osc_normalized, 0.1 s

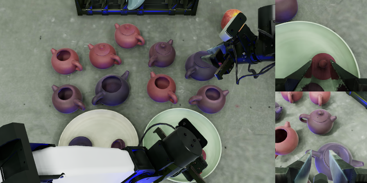R 469 -187 118, 42 61 -68, 82 -57 -1, 25. L 235 -145 38, 42 -57 -70, -80 -60 1, 26. Camera -15 -3 724, 52 0 -85, 1 -100 1

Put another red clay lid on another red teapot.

[0.000, 0.000, 0.000, 0.000, 0.000, 0.000, 0.43, 0.000, -0.003, 0.002, 0.000, 0.000, 0.000, 0.42]
